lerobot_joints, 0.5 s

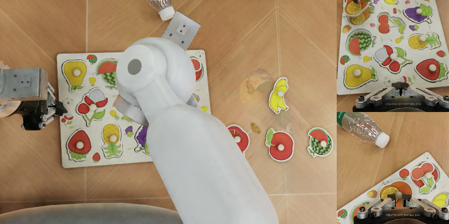R joints -46 91 5 51 63 -25 54, 506 -133 50, 28 -16 -95, -52 -85 0, 12. L joints 30 -75 42 -38 2 4 43, 428 35 18, -1 -43 -90, -100 2 0, 0. Camera 300 -4 846, 15 -19 -97, -3 -98 18
{"right_j1.pos": -46.3, "right_j2.pos": 91.2, "right_j3.pos": 4.8, "right_j4.pos": 50.9, "right_j5.pos": 63.3, "right_j6.pos": -25.0, "right_j7.pos": 53.9, "right_grip.pos": 11, "left_j1.pos": 29.9, "left_j2.pos": -75.3, "left_j3.pos": 41.5, "left_j4.pos": -37.9, "left_j5.pos": 2.2, "left_j6.pos": 4.0, "left_j7.pos": 43.1, "left_grip.pos": 0}

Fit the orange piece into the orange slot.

{"right_j1.pos": -42.5, "right_j2.pos": 90.3, "right_j3.pos": -0.9, "right_j4.pos": 44.2, "right_j5.pos": 69.6, "right_j6.pos": -22.5, "right_j7.pos": 52.4, "right_grip.pos": 7, "left_j1.pos": 30.0, "left_j2.pos": -75.4, "left_j3.pos": 41.6, "left_j4.pos": -37.5, "left_j5.pos": 2.3, "left_j6.pos": 4.0, "left_j7.pos": 43.1, "left_grip.pos": 0}
